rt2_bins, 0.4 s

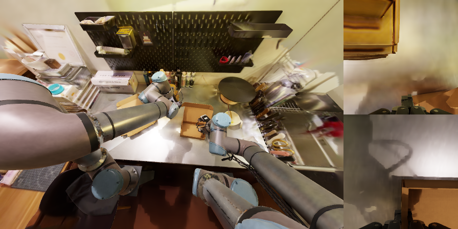R 336 -221 34, 15 -2 -99, 9 100 -1, 9. L 470 1 114, -10 -34 -93, -8 -93 35, 1. Camera 76 1 748, 49 5 -87, 7 -100 -2

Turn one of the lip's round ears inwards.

0 128 128 128 128 128 128 254 142 120 142 128 128 127 254
